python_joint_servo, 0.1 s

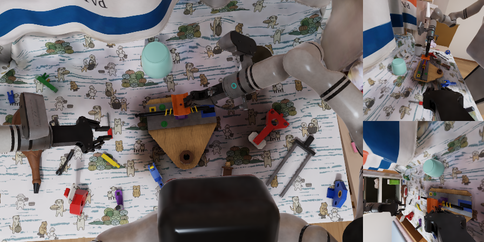R joints 43 93 -115 -75 -86 -69 204, 324 -6 130, -5 69 -72, 5 -72 -69, 4. L joints -4 -76 95 78 67 83 264, 258 211 149, 10 -79 -61, -96 -23 13, 20. Camera 109 28 964, 20 -1 -98, -7 -100 0
right.servo_j([0.757, 1.631, -2.001, -1.306, -1.503, -1.203, 3.561])
right.gripper.move(0.004)
left.servo_j([-0.068, -1.325, 1.661, 1.369, 1.165, 1.450, 4.604])
left.gripper.move(0.020)

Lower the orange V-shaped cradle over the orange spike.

right.servo_j([0.755, 1.636, -2.002, -1.298, -1.502, -1.204, 3.552])
right.gripper.move(0.000)
left.gripper.move(0.019)
